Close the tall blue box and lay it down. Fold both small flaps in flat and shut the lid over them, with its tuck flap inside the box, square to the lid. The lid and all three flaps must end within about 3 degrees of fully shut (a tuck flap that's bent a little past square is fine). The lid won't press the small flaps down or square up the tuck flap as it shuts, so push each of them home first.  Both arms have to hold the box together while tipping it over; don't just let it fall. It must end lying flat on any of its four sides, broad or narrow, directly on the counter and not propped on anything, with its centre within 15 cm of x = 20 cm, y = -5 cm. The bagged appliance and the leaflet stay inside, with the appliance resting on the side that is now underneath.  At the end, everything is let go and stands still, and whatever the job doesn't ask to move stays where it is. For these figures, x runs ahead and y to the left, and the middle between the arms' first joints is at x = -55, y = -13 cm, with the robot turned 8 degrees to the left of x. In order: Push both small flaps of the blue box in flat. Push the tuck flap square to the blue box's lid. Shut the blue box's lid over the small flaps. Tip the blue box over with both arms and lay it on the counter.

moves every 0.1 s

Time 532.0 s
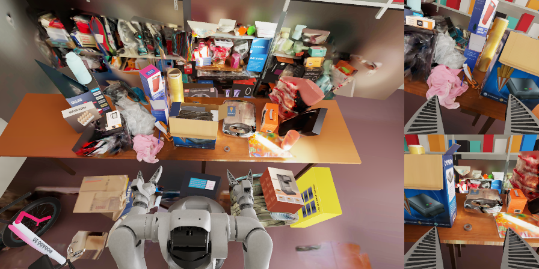C559 R551792366499538592600500501119e532748205 L424792366502538592595470510119e435748205

R498495508502497500460 L506495510503504503460
R495490517504494501460 L512489521506508505460
R491482532508489502460 L519479537510513509460e453534521
R488475543511485502460 L525473547513516512460e443543533
R488470548512484502460 L529469551515519513460
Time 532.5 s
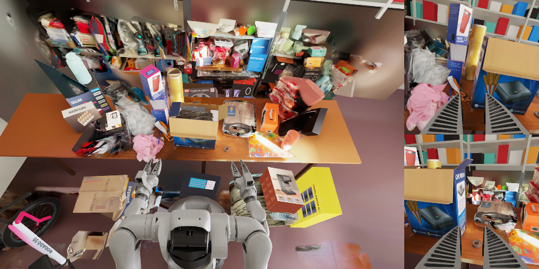C559 R547785379481527594598501519033e540764216 L433786381516527595598483488033e420760215

R488467549513484502460 L528468552515519513460
R488465549509488501474 L527465552512514511475
R489461549505493500500 L526462552509510508500
R488460546502497500500 L526460551504505505500
R490458545501499499500 L525458551500501502500
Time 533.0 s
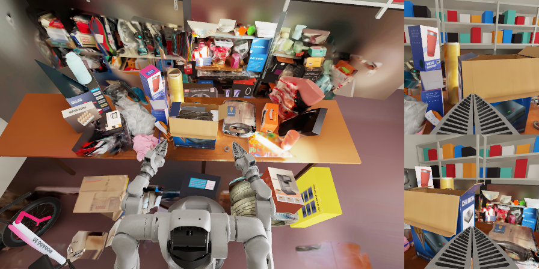C559 R542769402468518593595501533000e554784247 L447771405531518593595499469000e406779246

R488459540 L523455548
R489461536500499499500 L521455546501500501500
R492471526 L515466534
R494477518 L509474524
R496489509 L504487512
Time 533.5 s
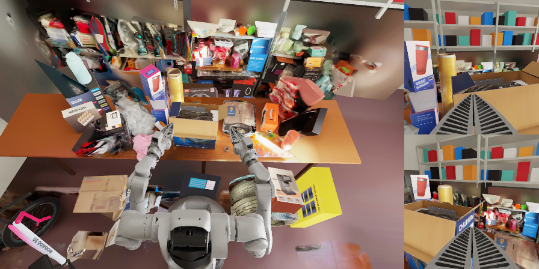C559 R539755415467519593594500533000e558789275 L455756422531519593595500468000e407787281

R498496503e506499507 L502495504
Re506499501
Le496499503
Le496498503
L498500501
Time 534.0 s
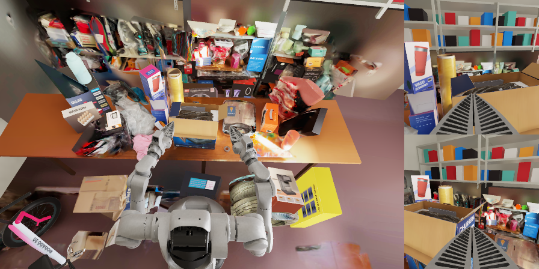C559 R538755416467519592594500534000e560789278 L456755422531519593595500468000e407786283

hold
hold
R501501512498501499500 L500498507499500501500
R501501524496501498500 L501498513497500501500
R499499537493499497500 L503498522496501501500
R500497546492499497500 L505497529495501502500
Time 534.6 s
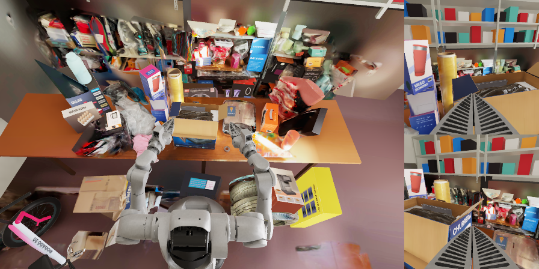C559 R539757426468527591594501533000e562786292 L456755429531523592595500468000e406784294

R496493546493500497500 L506496532494500502500
R489492542494500497500e522471555 L506494533495500502500
R478492528497500497500 L501495532495500503500
R470491517 L496496531495499504500
R457495508 L496502522497499503500
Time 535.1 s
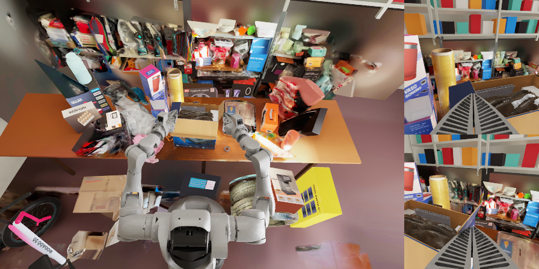C559 R528755441469534589594500533000e564778313 L459754444531533589595499468000e399773314

R455498505 L497506514498499502500
R461501503 L500511506
R468504502 L501513502e479491492
R483509501e507502494 L501514499e475490489
R493512501e521502489 L493513501
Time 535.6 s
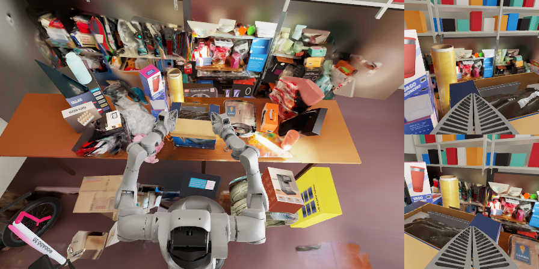C559 R513757443468534588594500534000e558779315 L459758447530534589595500468000e393769314

R502515501 L498511500
R500514499 L501511499
R499508499 L501508499e490495495
R499505499e509499498 L501506498e491494497
R499505499e508498499 L500506498
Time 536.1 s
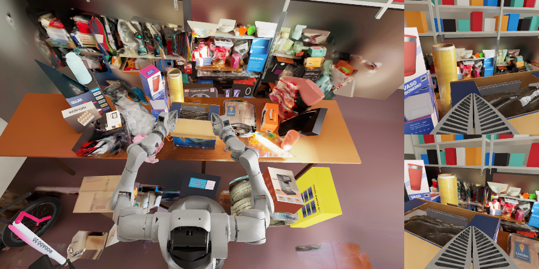C559 R513760443468533589594501533000e564779312 L459760447530533589595500468000e390767313

R499505499 L500506498
R499505499 L501506499
R499505499 L501506499
R499505499 L500506498
R499505499 L500506498
R498494495 L499496498
R497483491 L497485497
R495481477504500501500 L485482496500506500500
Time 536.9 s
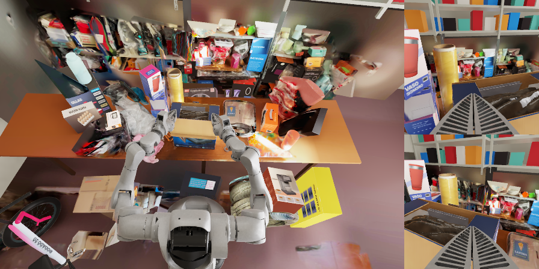C559 R513757440469533589594500533000e563779311 L457756446532534588594499466000e388765313

R493484465508500503500e522511464 L474484495500512500500e449458480
R494506450512500504500e540517416 L459496496500516501500e438443466
R497512465508500502500 L467503499500509502500
R490525455508498503500 L467509498499511502500e474467479
R495512469508499503500 L479506497500510501500
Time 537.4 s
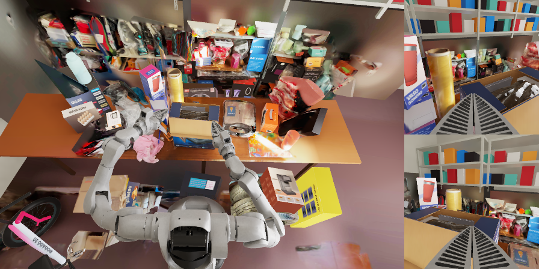C559 R512756423469514594595500532000e574784281 L445754445551533579584499446000e370748304

R492530471507498504500 L480518501500504501500
R495529477509499503500 L494519500
R496540474510499505500 L495527501499502500500
R495534476510499504500 L497518501
R497544478510500505500 L500530501
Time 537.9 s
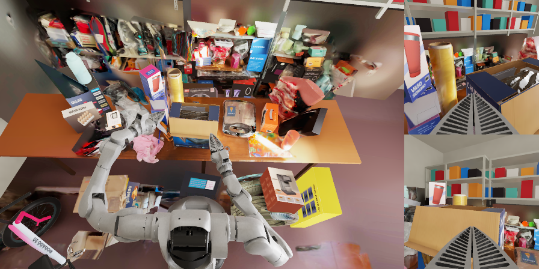C559 R510770412467494594594499533000e575781255 L440762446554533578582501443000e368746301

R497534485508499504500 L502522501
R499540486509500504500 L504532501
R497529489509500503500 L503521502
R497538496507500503500 L504521500
R497546501508499503500 L502520502
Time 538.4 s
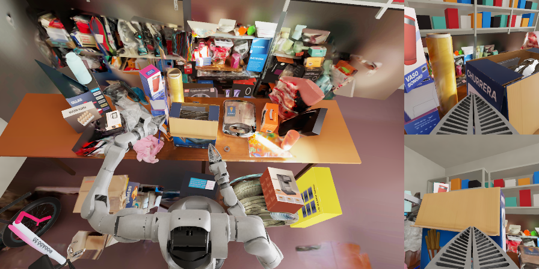C559 R510791406468479592594500533000e565784252 L441773447554533578582501443000e369749300

R499536515506499502500e466517531 L502517500
R500516528504500502500e472513535 L502506499
R500502531503501501500 L502502499
R499496528 L501502499
R497494516 L501502499
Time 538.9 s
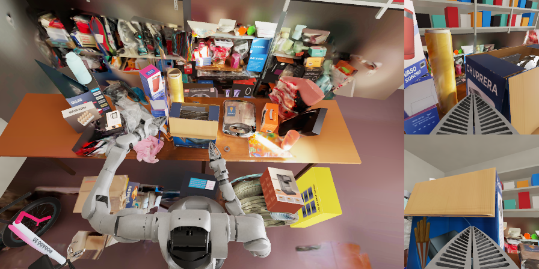C559 R511799417469474591595500532000e555789265 L441776447554534577582500443000e370750300

R495497506 L501502499
R495500501 L501502499
R495500500
R495499500
R495499500
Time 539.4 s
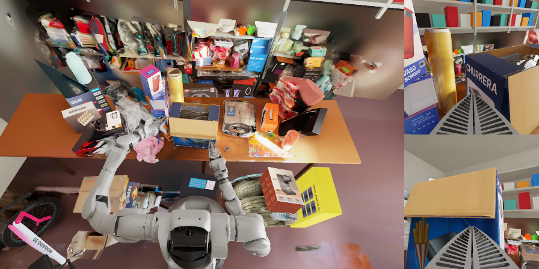C559 R511798418469474591595500533000e555789266 L442776447554534577582500443000e370750300

R497499501
R498500501
hold
hold
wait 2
R500496500
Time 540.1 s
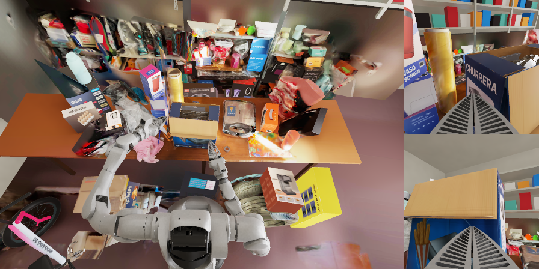C559 R510798418468474591594500533000e555789267 L442776447554534577582500443000e370750300

R500491500
R501488499
R504489499
R505489499
R505490500
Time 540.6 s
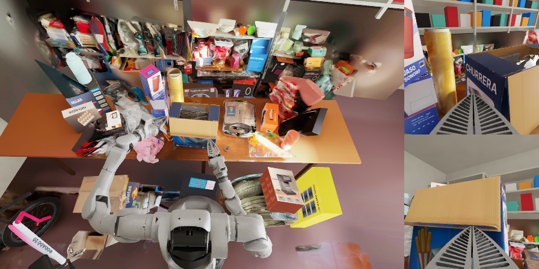C559 R509792418467474591594500534000e557789265 L442776447554534577582500443000e370750300

R505494500
R505497500
R505506500
R506514501
R504512508
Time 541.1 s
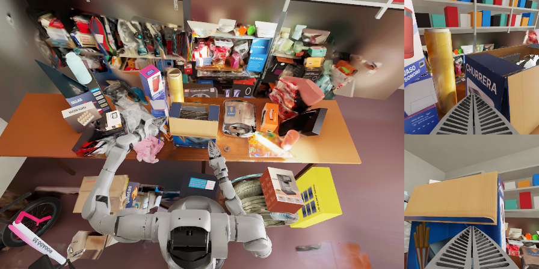C559 R510796419468475591594500533000e556789266 L442776447554534577582500443000e370750300

R501507514
R502500521
R503496526
R502488515
R500484503
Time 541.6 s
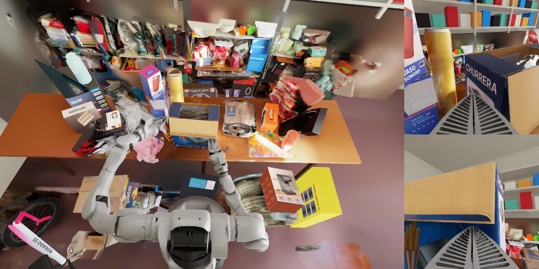C559 R510795427468474591594500533000e555790272 L442776447554534577582500443000e370750300

R500486487
R502490477
R502482469
R502477466
R501469466e512490459
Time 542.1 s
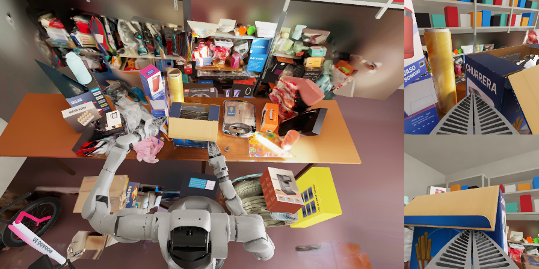C559 R509785415468473591594500533000e560787260 L442776447554534577582500443000e370750300

R500463468498500499500e513487459
R499455475496500499500
R500451482495500498500
R501448491493500497500
R500447496491500496500
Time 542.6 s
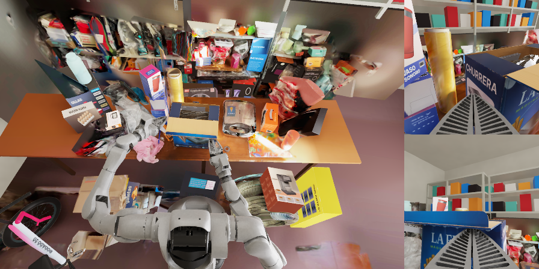C559 R509760407468483593594501533000e568782250 L442776447554534577582500443000e370750300

R500448508491500496500
R500450518492499496500
R503452532492500495500e488519575
R504456541492501495500e476517598
R506464551491501495500
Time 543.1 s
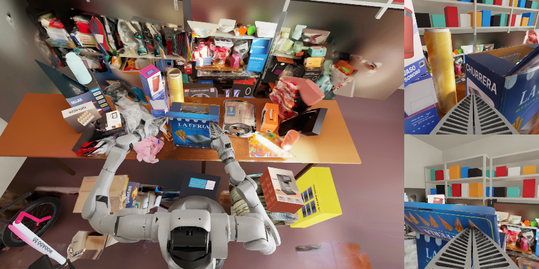C559 R509743420466504594594502534000e566786278 L442776447554534577582500443000e370750300

R508470556491501495500
R510485557491501495500
R510496557491501495500
R509513551490501496500
R506524545491501496500e511476536
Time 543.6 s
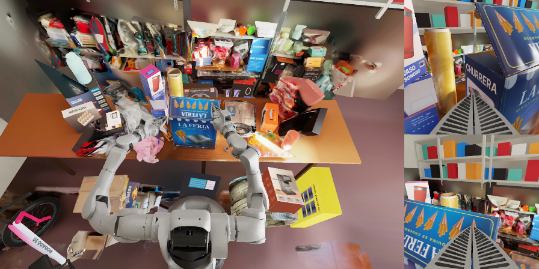C559 R511745446467525591594501534000e559778317 L442776447554534577582500443000e370750300

R504530533493501497500e519484518
R512528526495502497500
R508523515497501499500
R506517509
R504514505
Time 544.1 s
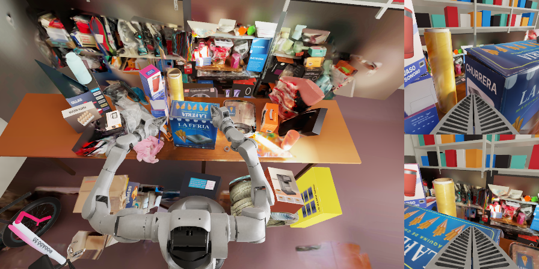C559 R512758455467532589594501534000e564774320 L442776447554534577582500443000e370750300

R504514502e512501493
R504507501e511499496
R505504501
R505504501
R504504501
R504504501
R504504501
R504504501
R504504501
R507495498
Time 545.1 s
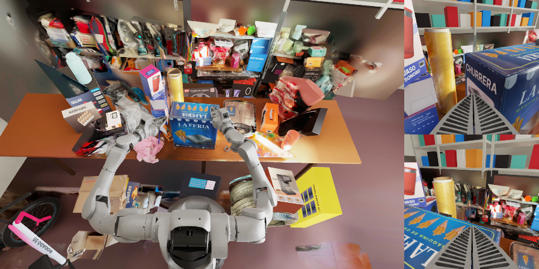C559 R512759455467532589594501534000e568774318 L442776447554534577582500443000e370750300

R510486495
R520482489500499499500
R529482484500497499500
R539495480499495498500e549486481
R543505477498494498500e559483469
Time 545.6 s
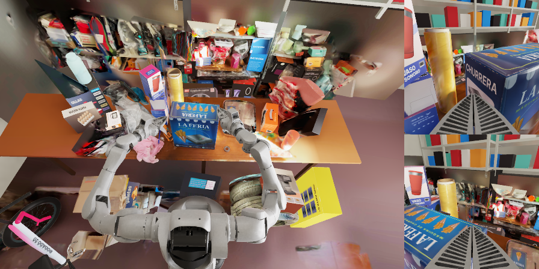C559 R523753447461534586591501541000e578771315 L442776447554534577582500443000e370750300

R537519485500497498500
R521535491
R508546495
R502549498
R499541498
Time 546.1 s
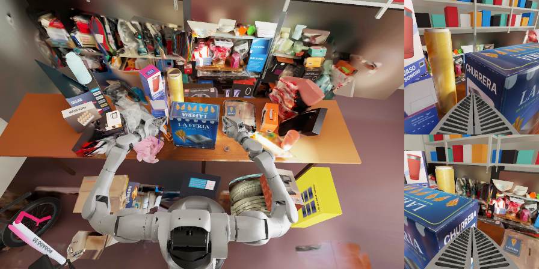C559 R530771443460534585590500543000e588772300 L442776447554534577582500443000e370750300

R501528499
R502513501
R502505501
hold
hold
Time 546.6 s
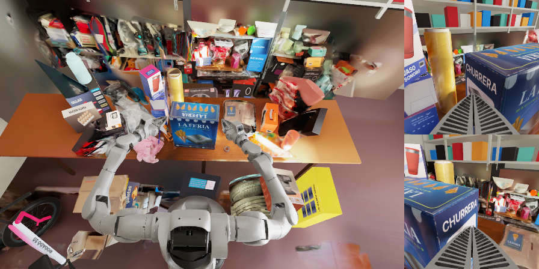C559 R530776443460534585590500543000e587773297 L442776447554534577582500443000e370750300

hold
hold
hold
hold
R495501503 L507501502
R487503507 L515503505
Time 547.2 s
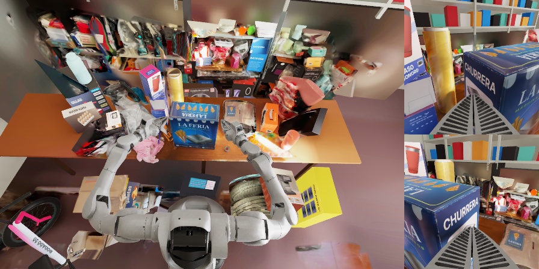C559 R528778444460535585590500543000e587774297 L444777447554534577582500443000e370751300

R485498508 L518500505
R485495506 L516498503
R488497503 L513498500
R489497500 L512499498
R489495498 L513496496
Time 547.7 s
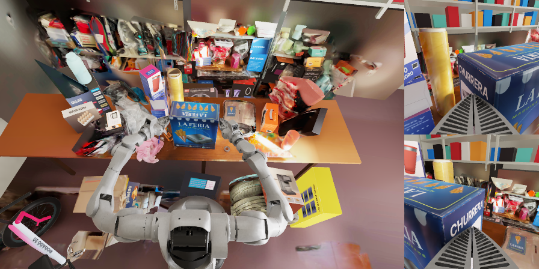C559 R525777447463534586592499540000e583775301 L447777449552534579583501445000e372753303

R489492497499497501500 L513494495499501499500
R491493499499494501500 L515494491499499499500
R493493502500493502500 L517495488500498499500
R496493506501492502500 L520495486500498498500
R497493507501491502500 L521496485500497497500
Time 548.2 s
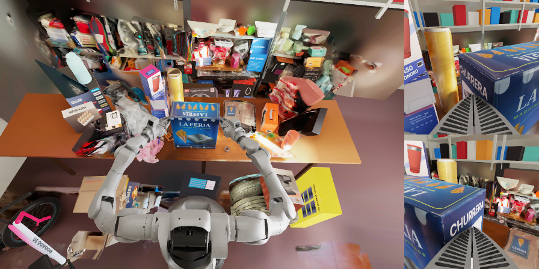C559 R526777449456535583588499547000e586772303 L448776447544535583588502452000e374756301

R496494504500494501500 L520496487
R495494503500495501500 L519498488500501497500
R493495502500494501500 L516499489499500498500
R494495502500495501500 L517498488499500498500
R494497499500496501500 L516500489
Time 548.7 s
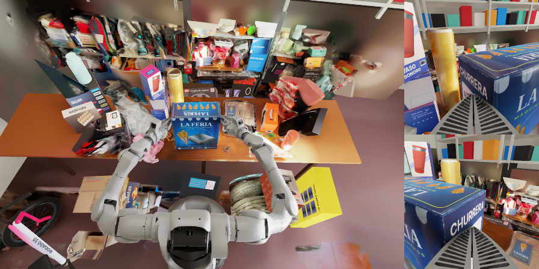C559 R527776451451535580585499553000e588769306 L450776444539534585590502457000e376760299

R493499497501497501500 L514503490499502498500
R492501496 L513504490499502498500
R491501495 L512504491499503498500
R491501495 L512504492499503498500
R491501495 L512503493499503498500
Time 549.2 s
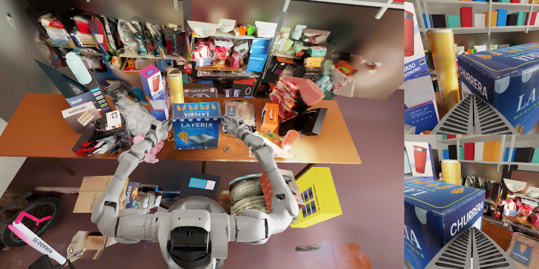C559 R527777451450534580585498553000e589769305 L450776443539534586591501458000e376761298

R492500495 L512503494499503499500
R492500495 L511503494499503499500
R492500495 L511503494499503499500
R492500495 L511503494499503499500
R492500495 L511503494499502499500
R492500495 L511503494499502499500
R492500495 L511503495499503499500
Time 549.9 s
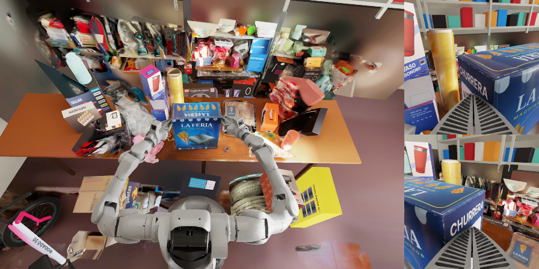C559 R527777451450534580585498553000e589769305 L450776443539533586591502458000e376761297

R492500495 L511503495498503499500
R492500495 L511503495498503499500
R492500495 L511503494499503499500
R492500495 L511503494499503499500
R492500495 L511503495499503499500
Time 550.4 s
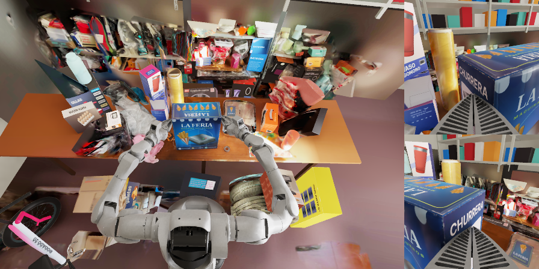C559 R527777451450534580585498553000e589769305 L450776443539534586591502458000e376761297

R492500495 L511503495499502499500
R492500495 L511503495499502499500
R491500495 L511503495499503499500
R491500495 L511503494499503499500
R492500495 L511503494499503499500
R492500488 L512503487498503498500
